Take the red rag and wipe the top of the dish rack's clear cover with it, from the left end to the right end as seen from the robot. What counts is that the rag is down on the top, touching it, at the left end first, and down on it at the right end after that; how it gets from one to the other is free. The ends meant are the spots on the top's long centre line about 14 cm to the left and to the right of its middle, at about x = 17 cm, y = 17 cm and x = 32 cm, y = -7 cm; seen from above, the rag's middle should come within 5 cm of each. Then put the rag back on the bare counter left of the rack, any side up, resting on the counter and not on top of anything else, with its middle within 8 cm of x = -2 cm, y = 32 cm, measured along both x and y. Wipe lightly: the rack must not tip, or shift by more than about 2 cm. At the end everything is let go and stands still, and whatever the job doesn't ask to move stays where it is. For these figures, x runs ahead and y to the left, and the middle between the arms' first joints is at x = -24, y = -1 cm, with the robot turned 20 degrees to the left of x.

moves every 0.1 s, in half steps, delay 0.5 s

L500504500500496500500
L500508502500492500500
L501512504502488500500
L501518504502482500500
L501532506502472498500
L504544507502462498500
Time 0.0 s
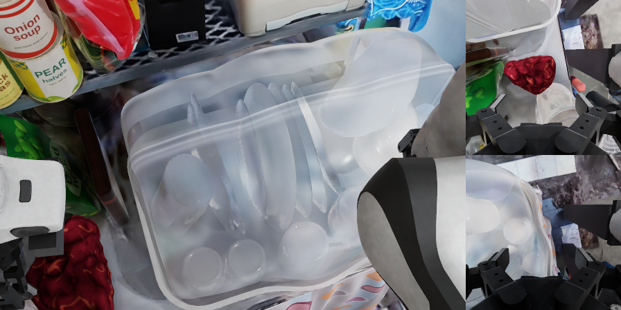C566 R554672302501600498511498401085e566584187 L440670290501600499511498401085e451585173

L504554509501454496500
L507560511501450496500
L505564511501448494500
L505564513501448494500
L505564513501448494500
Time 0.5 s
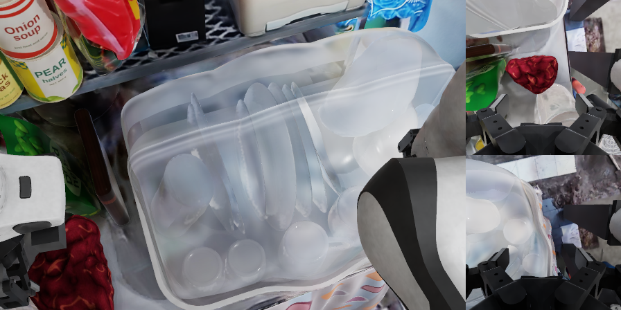C566 R554672302501600498511498401085e566584187 L439671291501600501519500402085e451584173

L505564513501446494500
L505562513501446494500
L505562513501446494500
L505562513501448496500
L505564511501448496500
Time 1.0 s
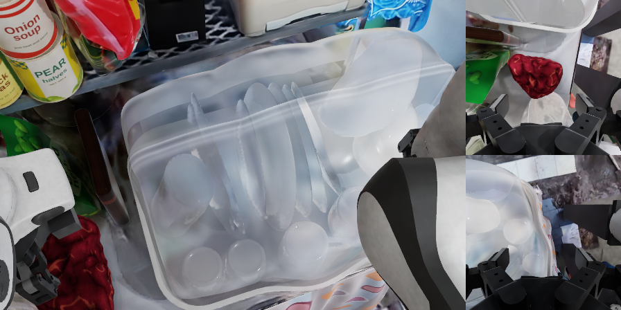C566 R554672302501600498511498401085e566584187 L440680293502600504550502414085e454583176

L505564511501446494500
L503564512501446494500
L503564512501446494500
L503562512501450494500
L504550507499462496500
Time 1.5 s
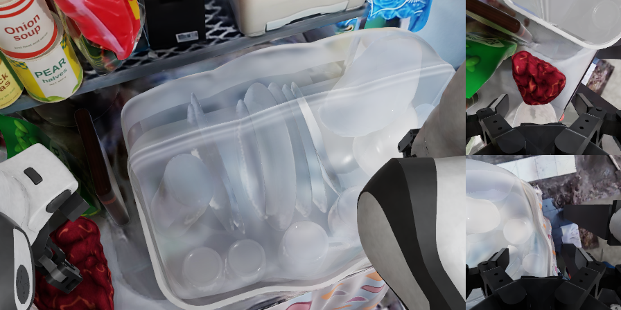C566 R554672302501600498511498401085e566584187 L440689296502600508575503434085e456581182

L503544505499466496500
L503540505499468496500
L503538505499470496500
L503536503499476496500
L502534502499478496500
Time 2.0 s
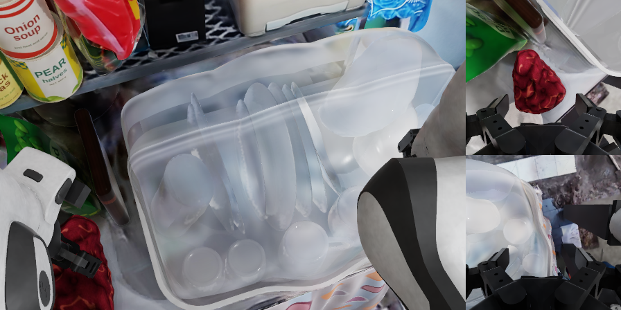C566 R554672302501600498511498401085e566584187 L440698298502599511592503460085e458579188

L502534502499478496500
L502532502499480496500
L502528500499482496500
L502526500499486496500
L502524500499486496500
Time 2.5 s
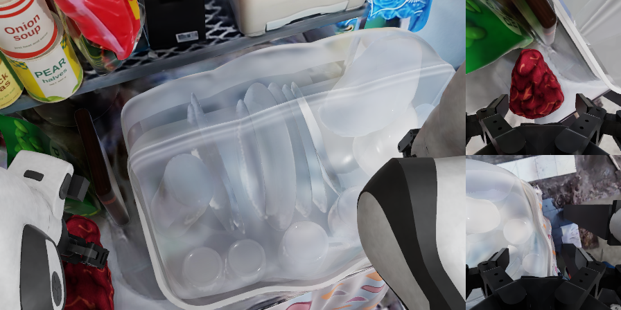C566 R554672302501600498511498401085e566584187 L441701299501599512597502474085e458578193

L502522500500490498500
L502520498500492498500
L503520497498494498500
L503518495497494497500
L503518497497494497500
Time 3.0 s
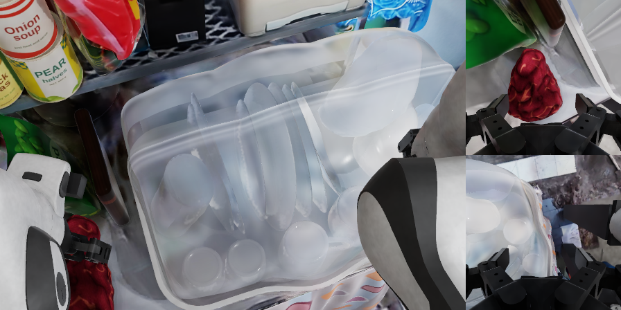C566 R554672302501600498511498401085e566584187 L441704300501599513598501482085e458578196

L502516498
L500512498
L500506500
hold
L500496502
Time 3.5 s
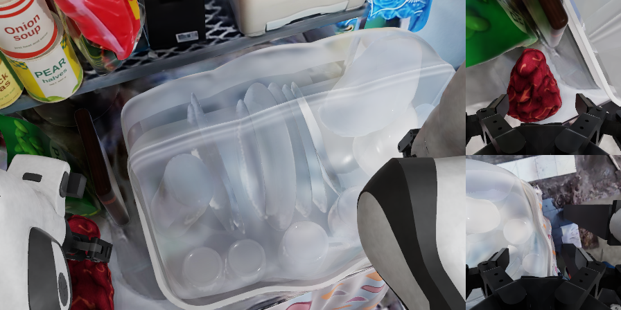C566 R554672302501600498511498401085e566584187 L441705300501599512599501485085e458577197

L500494502
L500494502
L500494502
L500494502
L500494502
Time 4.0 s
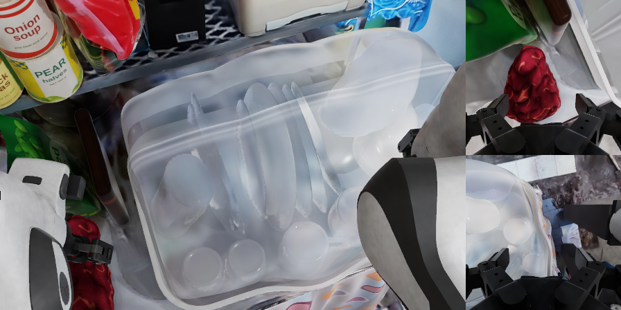C566 R554672302501600498511498401085e566584187 L441707299502599511599500486085e457577199

L500494502
L500496500
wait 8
L495510507505502503500
L489522515511502504500
L480540529518502508500
L475562536523504509500
L475584536520506508500
L479598534515506505500
L486582522507506503500
L493582516
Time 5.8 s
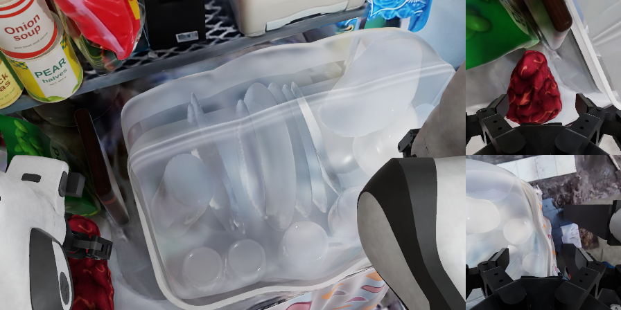C566 R554672302501600498511498401085e566584187 L439706302500599517599502487085e457577202

L496574511
L495558513
L497554515
L499552515500506500500
L499550515500506500500
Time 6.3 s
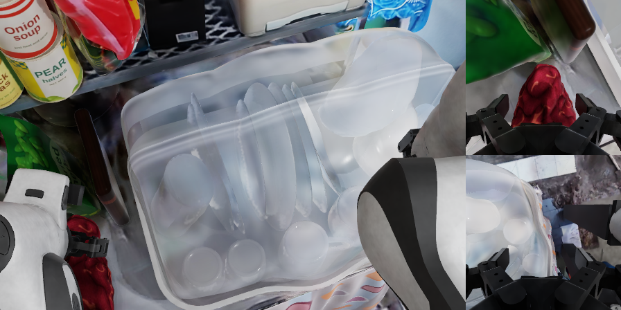C566 R554672302501600498511498401085e566584187 L436716306496596528599508487085e453576214

L501548514500506500500
L501544512498508500500
L501542512498508500500
L501540512498506500500
L501540512
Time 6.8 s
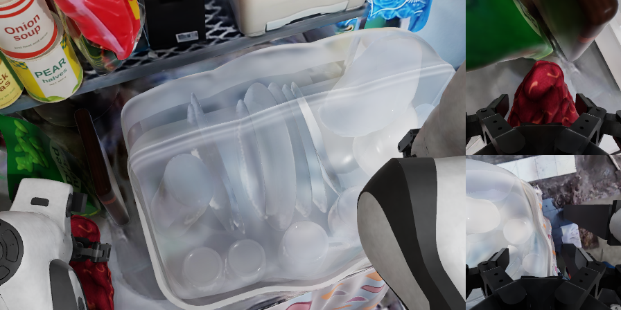C566 R554672302501600498511498401085e566584187 L435724307496596528599508488085e448578226

L502538510
L502532510500504502460
L500528508500504502460
L500524508500506502460
L499524506498506500460
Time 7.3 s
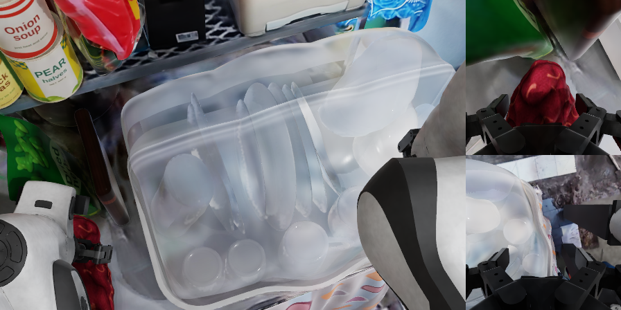C566 R554672302501600498511498401085e566584187 L435728307496596528599508487085e446579231

L500528500496506501460
L501530494496504499460
L502532491494504499464
L502532491494504499464
L502532491494506499464
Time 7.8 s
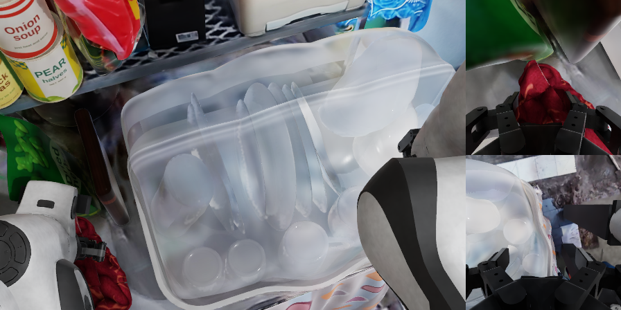C566 R554672302501600498511498401085e566584187 L435728309496595530599508487043e446580234

L502532491494504499490
L502532491494504499490
L502532491494504499490
L502532491494504499490
L502532491494504499490
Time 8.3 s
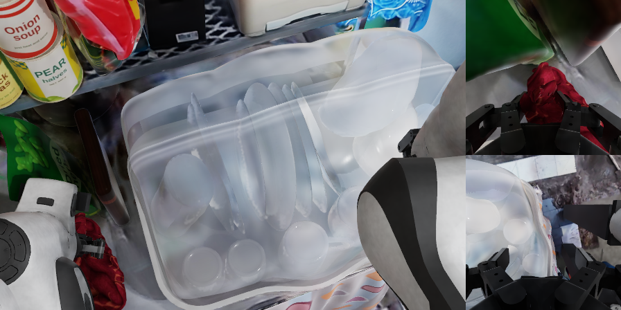C566 R554672302501600498511498401085e566584187 L435728309496595530599508487036e446580234

L502532491494504499490
L502532491494504499490
L502532491494504499490
L502532491494504499490
L502532491494504499490
L502532491494504499490
L502532491494504499490
L508512488494504499490
L514494482494504499490
L525460476494504499490
L536426469496504499490
L539392464
L534368461
L530354460503504505490
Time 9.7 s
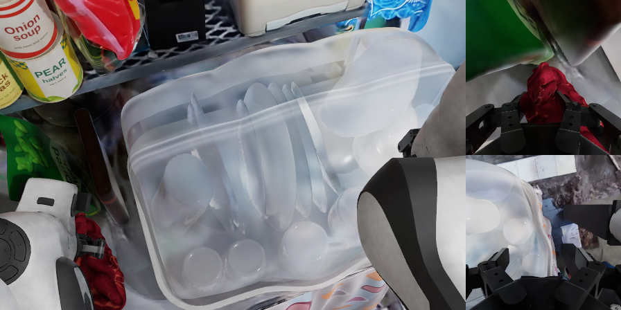C566 R554672302501600498511498401085e566584187 L435728309496595530599508487036e447579231

L530348460505506505490
L525344464505512503490
L519344467504516501490
L513342475504520501490
L509340484504526499490e519558366
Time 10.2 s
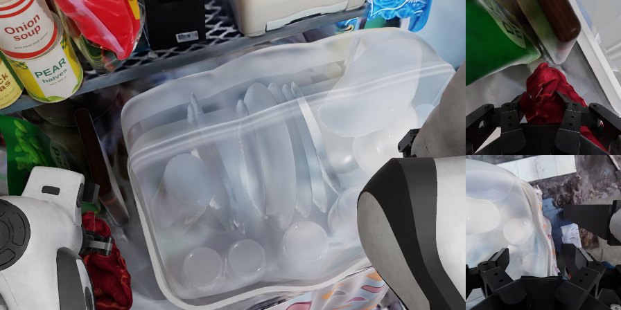C566 R554672302501600498511498401085e566584187 L442713307499597525598506484035e453578210

L506340488504528501490e512552399
L504342491502528502490
L502344491500528502490
L500344492500528502490
L503346495500528500490
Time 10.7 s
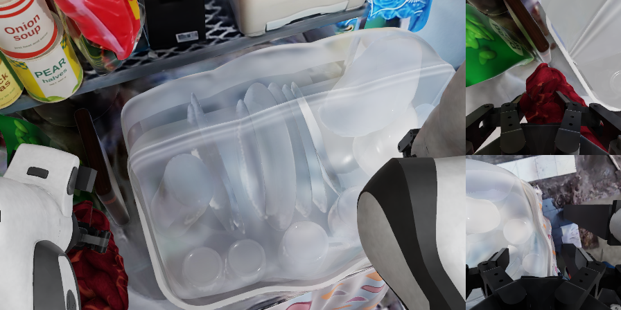C566 R554672302501600498511498401085e566584187 L446685302502597526597505475034e461584178

L508346500500530500490
L524356517498532500490
L538362532498534500490
L548396550497532503490
L552428566494528501490
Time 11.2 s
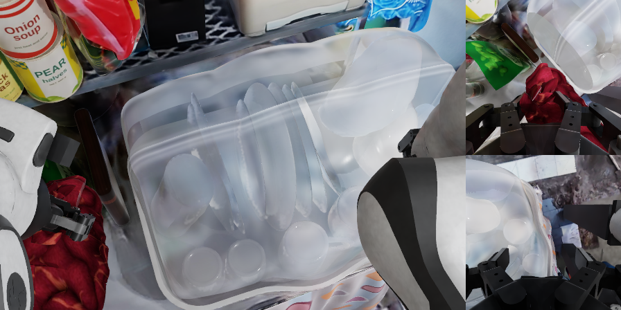C566 R554672302501600498511498401085e566584187 L449655301508596526591504459034e462590166

L555454578492526502490
L537478563492520502490
L542488566492518502490
L547492569494518501490
L558492575494518501490
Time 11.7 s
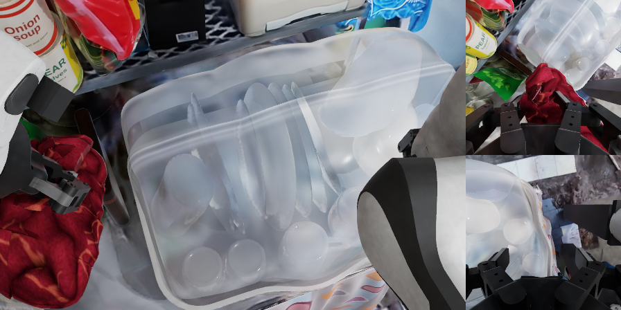C566 R554672302501600498511498401085e566584187 L457630303514595527582504443034e459588168

L547492561496514501490
L552496566498514498490
L555498571498514498490
L563498580500516498490
L551500568500514498490
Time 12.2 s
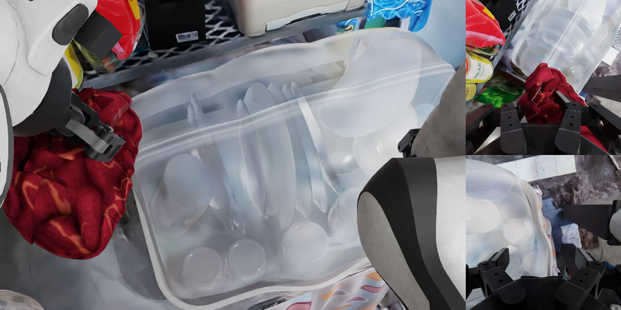C566 R554672302501600498511498401085e566584187 L467627313516596523575503434034e455582180

L554508574499514496490
L557514577499514496490
L559516577499514496490
L555528570500512498490
L545536562500512498490
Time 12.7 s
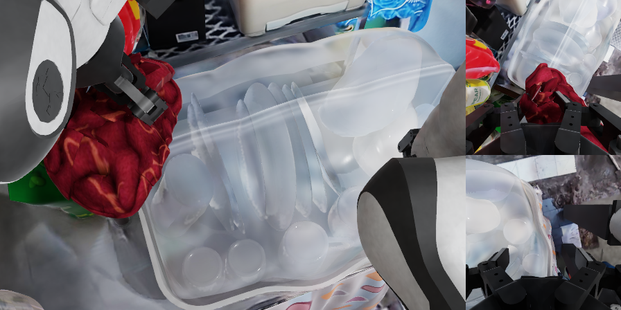C566 R554672302501600498511498401085e566584187 L477627323518596520569502428034e454578191

L534540550502508498490
L524536542502508498490
L515530531
L509526523
L508524519
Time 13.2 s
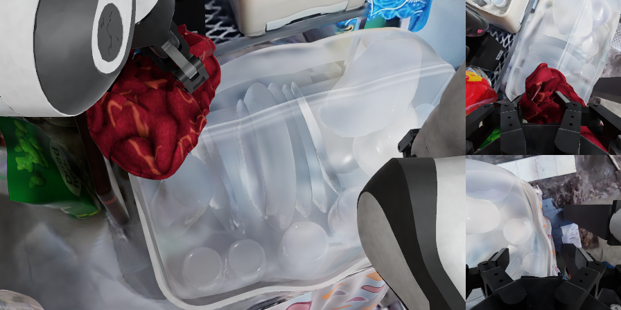C566 R554672302501600498511498401085e566584187 L486631332520596517564500423034e454576202

L507524515
L507526513
L507528513
L507528513
L505524511
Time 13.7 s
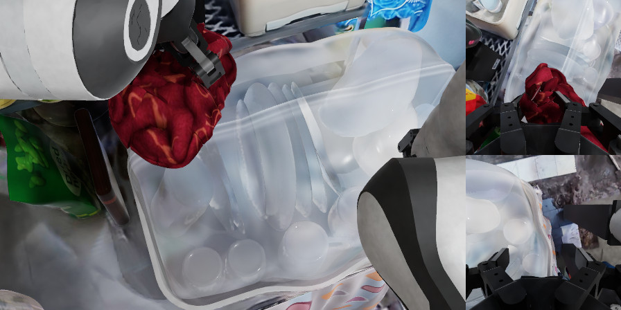C566 R554672302501600498511498401085e566584187 L489636336521596516562499422033e453576207

L505518511
L504512509
L504510509
L504510509
L504510509
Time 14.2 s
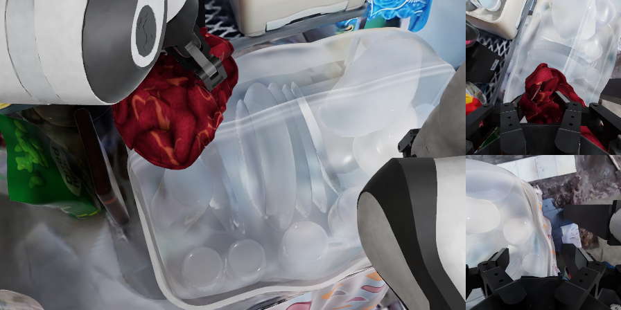C566 R554672302501600498511498401085e566584187 L489639337521596516562500422033e453576208

L504508509
L503506505
L501504504
hold
hold
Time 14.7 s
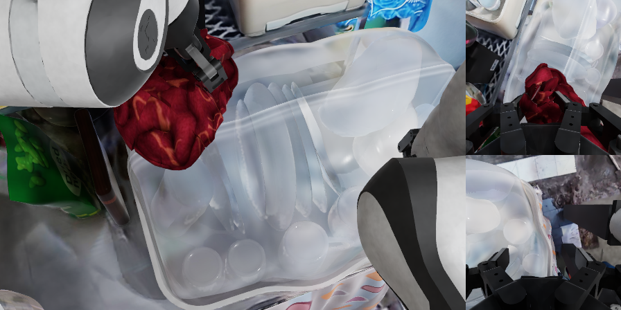C566 R554672302501600498511498401085e566584187 L489640337521596517562500421033e453576208

hold
hold
hold
hold
L500504500
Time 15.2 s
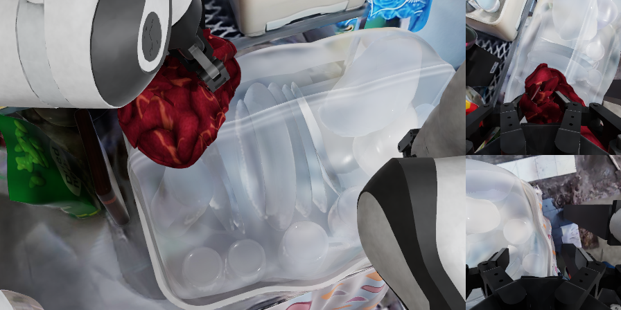C566 R554672302501600498511498401085e566584187 L490641338522596517561500421033e453576209

L500510500
L500516500
L500520500
L500522500
L500522500
L500524500
L500524500
L502524500
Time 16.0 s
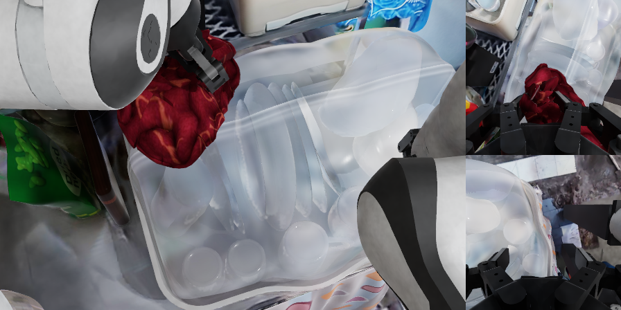C566 R554672302501600498511498401085e566584187 L490642338522596517562500421033e453576209

L502522500
L502522502
L502522502
L500524502
L500522502
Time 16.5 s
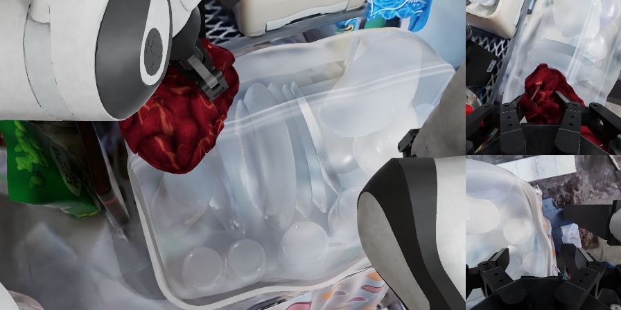C566 R554672302501600498511498401085e566584187 L489646338522596517562500421033e453576209

L500524500
L500526500
L500530500
L500500500500500500490
L500500500
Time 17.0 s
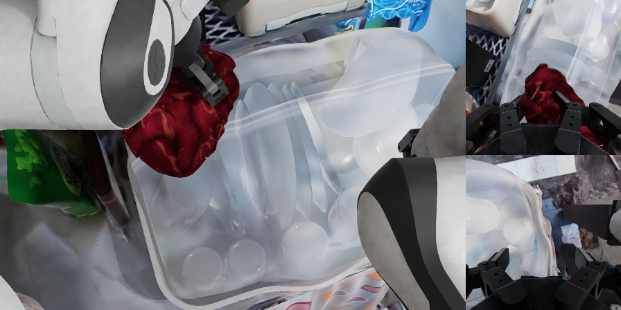C566 R554672302501600498511498401085e566584187 L490649338522596518562500421032e453576210

hold
hold
hold
hold
hold
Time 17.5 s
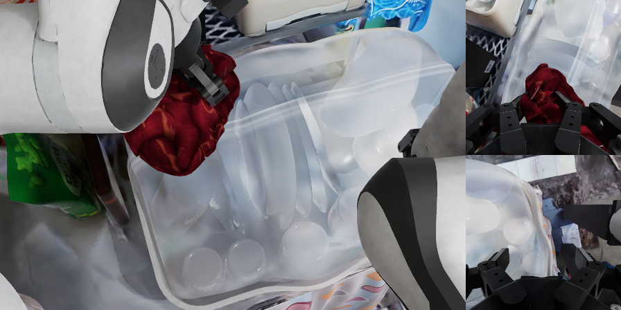C566 R554672302501600498511498401085e566584187 L490649338523596519562500421032e453576210

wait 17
L520500508
L540498513
L567496522
L587494529
L574496528
L577496532
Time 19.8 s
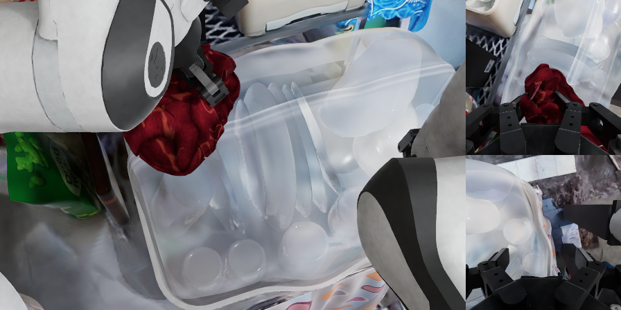C566 R554672302501600498511498401085e566584187 L490649338523596518562500421032e454576211

L580496535498496502490
L566496530
L575496532
L581496533
L570498529
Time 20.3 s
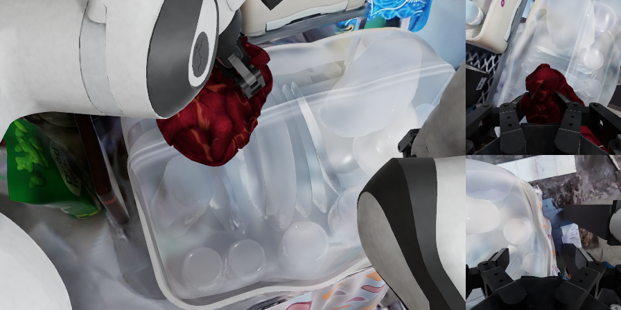C566 R554672302501600498511498401085e566584187 L502648341524596517560500420031e455576216

L578500529
L585502532
L570500529
L577502532
L582502537
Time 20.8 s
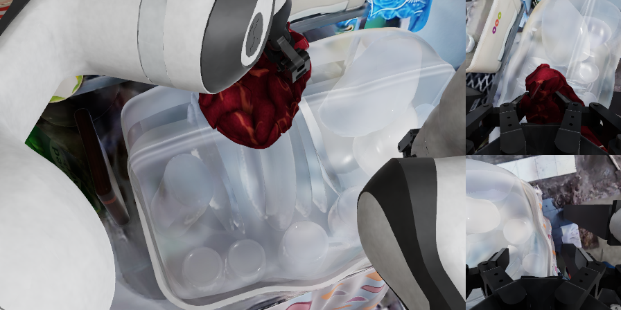C566 R554672302501600498511498401085e566584187 L515647346523596517560499420031e456578224

L571502531500496502490
L581504533
L588506535
L575504530
L583506532
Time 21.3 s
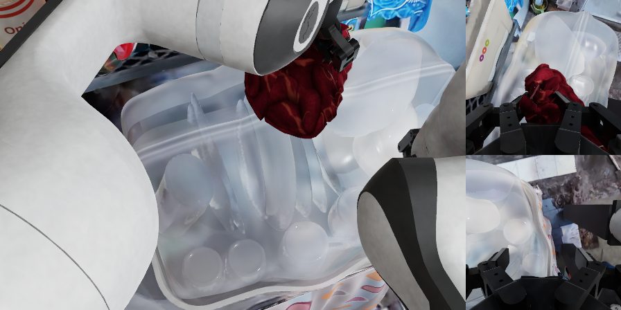C566 R554672302501600498511498401085e566584187 L526648349523596516560499420031e457580232

L585506532
L576504528
L574504526
L567504524
L560502521
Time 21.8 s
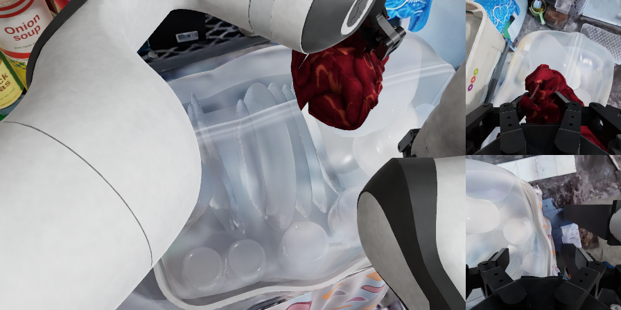C566 R554672302501600498511498401085e566584187 L540649354523596516560499420031e460584243

L553502519
L547502516502494502490
L538500514502494502490
L536498512503496503490
L533498511505496503490
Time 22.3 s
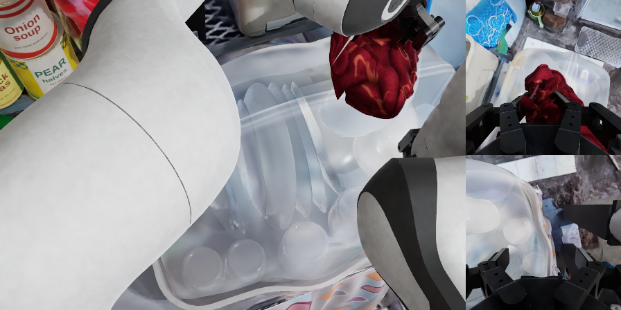C566 R554672302501600498511498401085e566584187 L550650357523596515560499420031e464589251

L535498510504496501490
L535498510504494501490
L529498510504494501490
L523498509505494503490
L518496508505496503490
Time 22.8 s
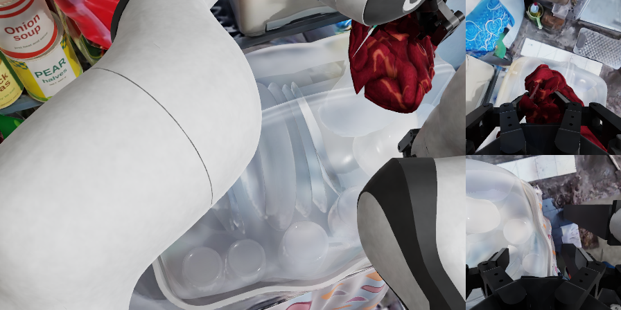C566 R554672302501600498511498401085e566584187 L555651359523596514560498420031e467593255

L516494507505496503490
L513494505504494501490
L500500500500500500490
L500500500
hold
